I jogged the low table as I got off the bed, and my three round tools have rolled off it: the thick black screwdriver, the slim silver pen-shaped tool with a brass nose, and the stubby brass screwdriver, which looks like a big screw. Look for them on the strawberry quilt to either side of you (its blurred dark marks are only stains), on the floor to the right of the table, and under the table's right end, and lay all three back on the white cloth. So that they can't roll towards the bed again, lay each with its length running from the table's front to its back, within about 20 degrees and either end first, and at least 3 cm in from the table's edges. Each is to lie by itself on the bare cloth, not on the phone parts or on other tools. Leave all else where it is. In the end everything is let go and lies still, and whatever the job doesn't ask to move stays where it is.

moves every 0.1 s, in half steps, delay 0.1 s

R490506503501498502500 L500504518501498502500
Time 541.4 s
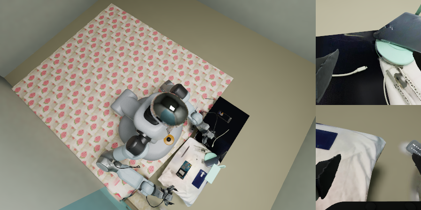C571 R535866180577556468461501408092e404800253 L618866286557555439427499431093e514814398

R481514506501496504500 L498508538503496503500
R462526508501494507500 L498516572504492505500
R451532513501492507500 L499522595502488506500e484456555
R431546517502488512494 L499530622505484509493e478444563
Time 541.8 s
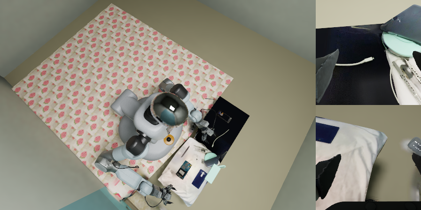C571 R531868182577557471465501407092e402798252 L617868295558557442430497428093e511811402

R420554520502486514494 L499532638508484509493
R411562518501484517491 L500532642506482508490
R409564522501484517493 L500532642505482509494
R405564521501484517490 L498536643506482510492
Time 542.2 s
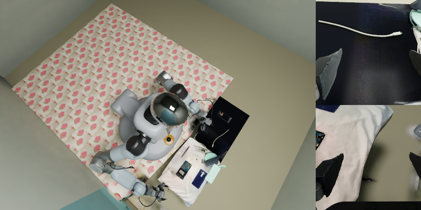C571 R517878186574564480475499403085e396790251 L617874322561562451439496421084e505800412

R406564525503484516493 L500538645506482510494e476452531
R404562523501484517489 L501540643506482510490e482458526
R404562523501486517492 L502542645508482512493
R407562526501484517487 L505544642505482512488
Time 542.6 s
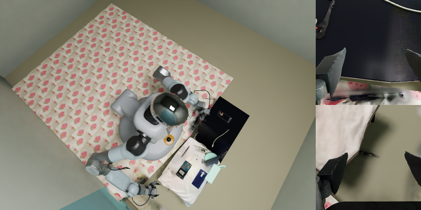C571 R497891192568573490488497401073e392782248 L617882353561569462452494413073e500791418

R406566528501484517490 L508546643506482510491
R406564525501484517484 L512552644508480512484
R404564526501484517488 L516556639506478510488
R404560526501484517481 L525564634506478510481
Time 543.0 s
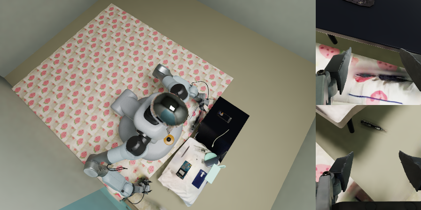C571 R482902197561579497499497400059e391778246 L619890377560575471462494408060e500789420

R403560528501484517486 L529570627506478510486
R401556526501484517482 L543576621508478512479
R400554524501486517488 L544584617508478512485
R407552524502486514492 L554588607506478510490
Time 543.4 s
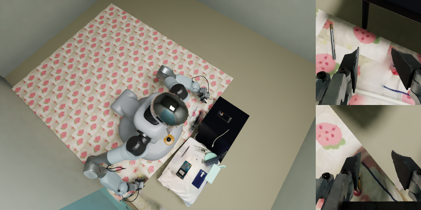C571 R462914202551586504512498401037e391777244 L628906403557580485479497402035e510795418

R413554524502486514500 L553596599506478510500
R442556518501490510500 L551592575505482509500
R468556512501494507500 L545586556504488507500
R492544506 L532566531501494504500
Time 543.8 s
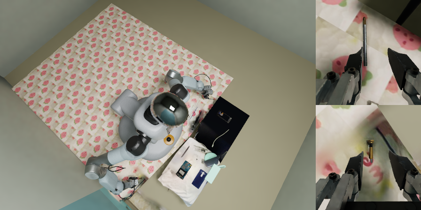C571 R450925207545589509520500402035e393780243 L639923418554584494490499400032e526804414

R501530504 L520546517
R504514502 L504526507
R500506503 L500510503
hold
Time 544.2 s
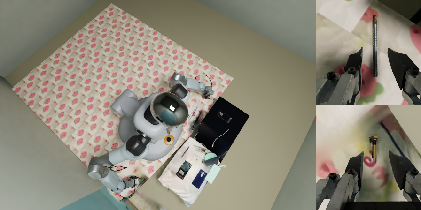C571 R450928207544589509520500402035e395784243 L641929420554584495492499400032e533807411

hold
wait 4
R500506500 L503504497
R501510502500498500500 L505510496500498500500
R500510503 L503510495
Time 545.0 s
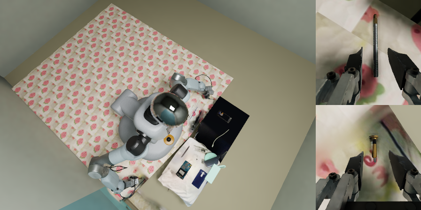C571 R450929207544589509520500402035e396784243 L642929419554584495492499400032e534808410

R501510502500498500500 L503512497
R501512502 L502514499
R501510502500498500500 L502512499
R503510503500498500494 L503512497500498500493
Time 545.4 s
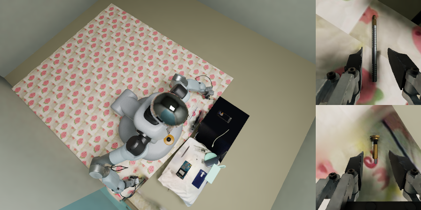C571 R451931208544589510522500402035e397786243 L643931419554584495492499400032e536809409

R504512502500498500494 L505514496500498500493
R504510502500500500495 L503512497500500500495
R503508500 L500512500501500502495
R503508500 L501512502
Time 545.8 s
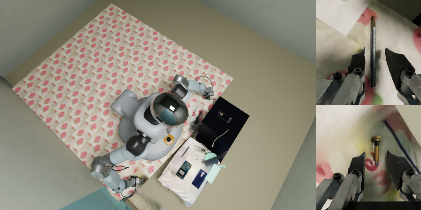C571 R451933208544589510522500403029e398788243 L644933418554584495493499400026e538810407

R503506500 L506510500
L504508502
L501506502
L503506500
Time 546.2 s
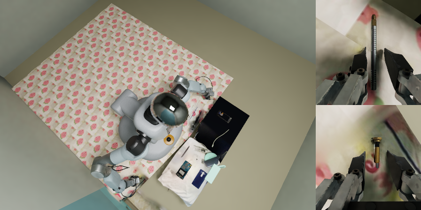C571 R452934208544589510522500402029e398789243 L645935418554584496493499400023e540811406

L503506500
L503506500
L501506502
L503506500
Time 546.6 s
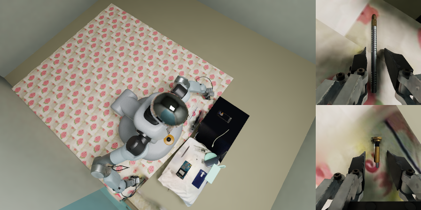C571 R452934208544589510522500402029e398789243 L645936418554584496493499400023e541811405

L502508499
L500500500
L500500500
hold
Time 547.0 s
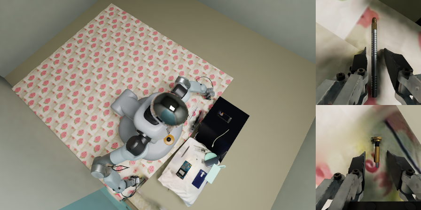C571 R452934208544589510522500402029e398789243 L646936418554584495492499400022e543811405

hold
hold
hold
R506510500500500500486 L494504502500500500488
R510518502500500500486 L488506505500500500488
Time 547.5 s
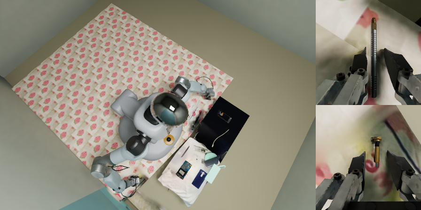C571 R452934208544589510522500402026e398789243 L647936418554584495492499400020e542811405

R508514504500500500474 L490506503500498500480
R505510506501500502480 L493504501498500501486
R500498506501500502489 L496496498500500500493
R495490504500500500489 L494490500500500500494
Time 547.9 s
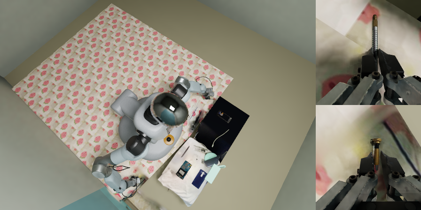C571 R453935208543590510522500402011e399790243 L645937419553584496493499400007e542811405

R497474503500502500489 L486476493498500501494
R500462494 L478466490498502504494
R521446488499506498490 L454448471498506507494
R531438487500512497490 L434432453498510510494
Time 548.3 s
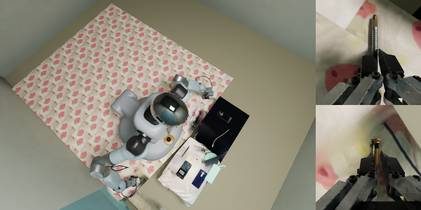C571 R452930207543590508519500402011e396785243 L639931417550587495492499400007e533807410

R551432489500514497490 L415424433497514515494
R562428487500516500490 L411418420496516517494
R578424486500518497490 L412418412496518517494
R581424487499520496490 L409422412497518518494e458428549
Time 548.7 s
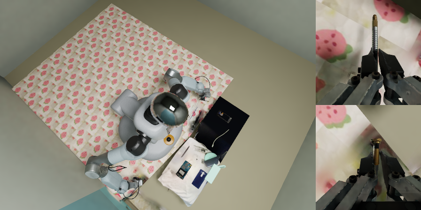C571 R461919205543590504507501400011e392779244 L622919406538592490484496401007e520799418

R579426488500520497490 L414424405497518518494e476426549
R579426491500520497490 L414426402500522518494
R582428491499520496490 L414430392499520517494
R581430494499520496490 L418432391499520517494
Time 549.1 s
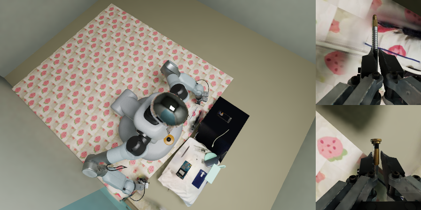C571 R476904201543590496489500401011e390777247 L602903387522596485473492404007e519782429

R585434498500522497490 L420436384499522517493e577418545
R591436499500522497490 L424440383499522514493e584438531
R599444502500522494490 L428446375499520511493
R599454505499522496490 L428450372499520511493
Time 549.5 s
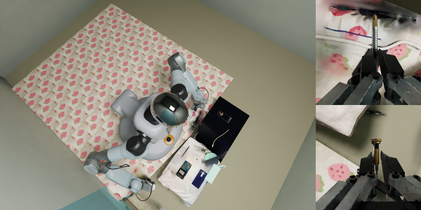C571 R489894201542590490475501403011e391781250 L589893368510598484463489408007e531771435

R584468513499518496490e525538495 L437454362496518508493e579522488
R571474513499512496490e513496444 L446462362498518504493e580544474
R552484511499508498490 L448472358497516503493
R550486513500508500490 L452478354496516498493
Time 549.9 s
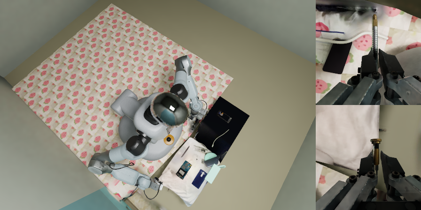C571 R503889202541590483462501408011e396787247 L576886342503599484453487412007e544777431

R554488517502510499490e524496432 L458486349495514497493e535612423
R557486512497508500490 L461490349493512495493e533612409
R561488516499508498490 L475496350494508490493
R568490521502512499490e545528457 L481500351493508485493
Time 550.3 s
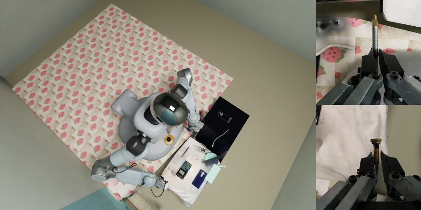C571 R514887204539590479453500412011e402790236 L569884310507598481445488417007e550801413

R575494520500514500490e556540458 L492504352493506482493e519586384
R581498521499512498490 L502506354492504481493e535568384
R575516523500512497490 L517508357491502477493
R562534521502512499490e561554498 L519512358491502474493
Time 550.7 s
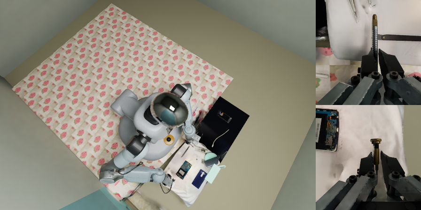C571 R527887207537589475446499416011e411797232 L569884284518595475441491420007e552817393

R537542513500508500490e544526481 L527522365491500471493e528534387
R522540505 L531530369489500472493e536522391
R505534503 L534548398493502477493
R504524502e512490471 L523560422496502483493
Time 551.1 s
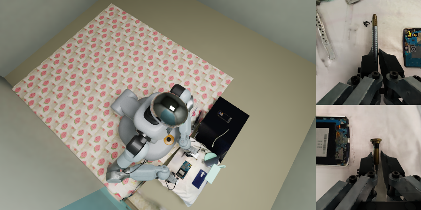C571 R534895210536589473442499419011e419804230 L575889254538586467439496421007e556824371

R500512500e509480458 L516558463499500490493
R496504495 L504544486
R497500497 L502522499e512498492
Re502492487 L500506497e512496495
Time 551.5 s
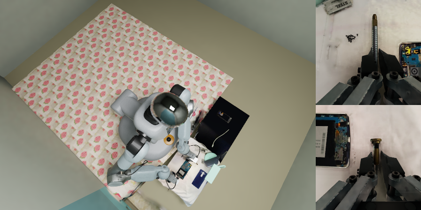C571 R534897210536589474442500419011e421802226 L577898249542585467439499421007e556825364

Re502492487
hold
hold
hold
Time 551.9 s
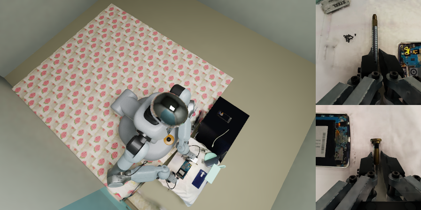C571 R534897210536589474442500419011e421801225 L577898249542585467439499421007e558825363

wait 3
R500502500500500500508 L500500500499500498508
R500506500 L500502500
R500506500501500502514e509486474 L497502500500500500514
R500502500503500500508e510480465 L497502500500500500508
R498478491500502500511 L498492501500500500510
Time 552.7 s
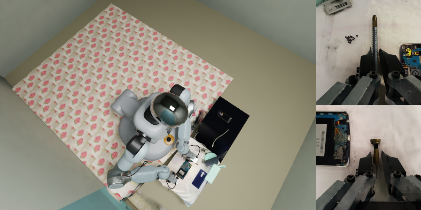C571 R534897210536590474441500419017e422800223 L578898249543584467439499420013e558825363

R494462492503504500506 L497482503e516494500
R485452473512518498514e487460469 L501468510499502498509e520492514
R467454449520532499512e482446463 L507458518497502497507
R453470420523544499515 L511456538496504495516
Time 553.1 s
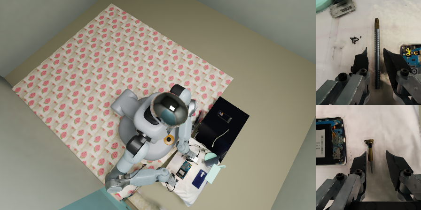C571 R529891205532592479431507428032e419793217 L579893252544583466439500421024e561823368

R448486411529550497510 L514456551495506497513
R438510411531554497507 L521458568493508495514
R440516404529556497500 L521456571492508494508
R445532420531556497500e495486494 L521462571492508494505
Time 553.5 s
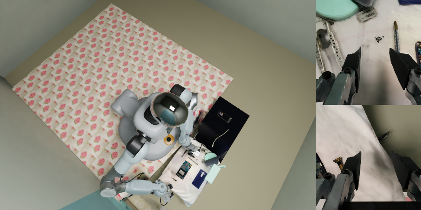C571 R520890191529595488413521456041e416786214 L583886263545581462436500423038e565818379

R452542428530556498500e505502496 L518466561492508494500
R464558442531556500500 L514472551493506495500
R478570456533558498500 L508476540495506497500
R491588477531558497500 L506480526496504498500
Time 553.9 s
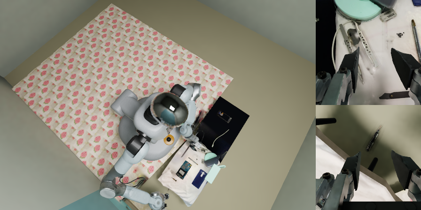C571 R512900179528596501404528505041e419790215 L587880276547577456432499426041e570808396

R498596486530558498500 L506486519497502497500
R510602505533558498500 L500492506e493494514
R518604511531558497500 L497498503
R522606520530558495500 L496500498
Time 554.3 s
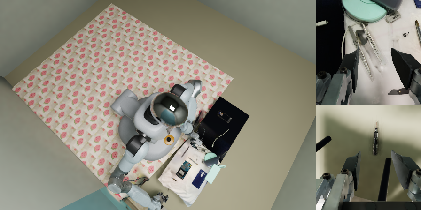C571 R514917179532594508414525544041e427802221 L588878279548576455432500427041e571805400

R525608526530560495500 L496498495
R526596528526554494500e575564552 L497500497
R523586527523548493500e572556551 L497500497
R518562521518536493500 L497500497
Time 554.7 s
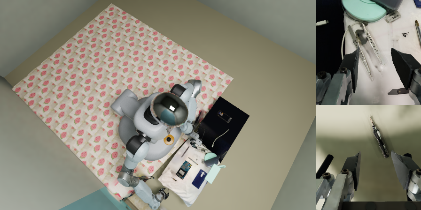C571 R520936184540591513438517577041e441815229 L588878279548576455432500427041e570805400

R513542515512524495500
R505520503504512499500
R504506502
hold
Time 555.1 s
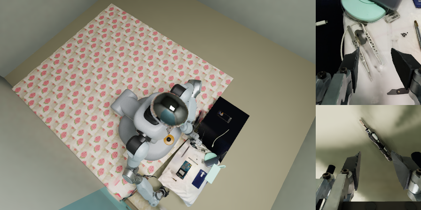C571 R521944186543589513450512586042e448819233 L588878279548576455432500427041e570805400

R504500502
R504500502
R504500502
R504500502
R504500502
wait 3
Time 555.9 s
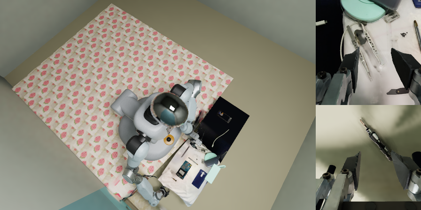C571 R522944186544589513450512586042e448819233 L588878279548576455432499427041e570805400

hold
R502502499497492500500
R502504499494484502500
R500512497487470506500
R500516494482458507500
R503522495481452506500
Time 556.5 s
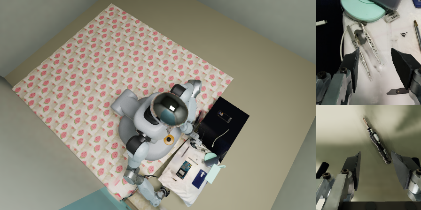C571 R523946187539591514434518573042e451818230 L588878279548576455432499427041e570805400

R503526495480450504500
R502530499483458504494
R504534502486466502494
R505530503492478499490
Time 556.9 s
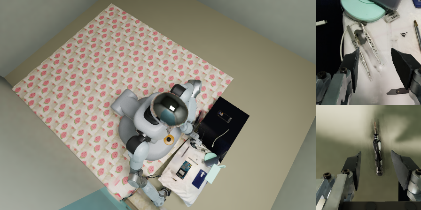C571 R524950185534593513416524549039e457817226 L588878279548576455432499427041e570805400

R501526504497490503493
R496520501498496504494
R500512503
R497506500
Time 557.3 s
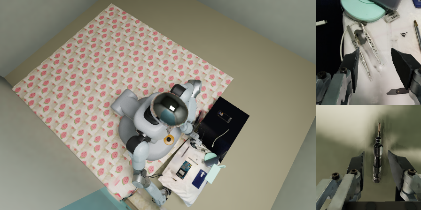C571 R526955186533594512413525541031e464817225 L588878279548576455432499427041e570805400

R496504498
hold
hold
hold
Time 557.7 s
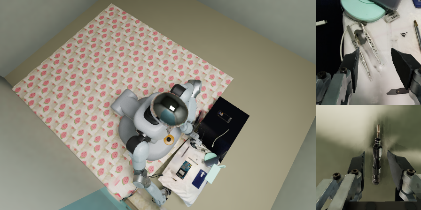C571 R525955186533594512413525541030e465817225 L588878279548576455432499427041e570805400

hold
R500504500500500500494
R501506502500500500494
R501506502500500500495
R500506500
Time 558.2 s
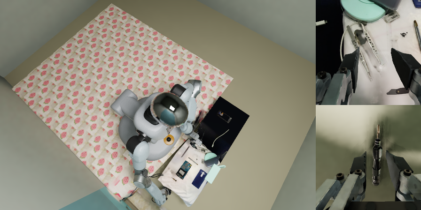C571 R526956186533594512412525541025e467817225 L588878279548576455432499427041e570805400

R500506500
R500506500
R501506502
R500506500
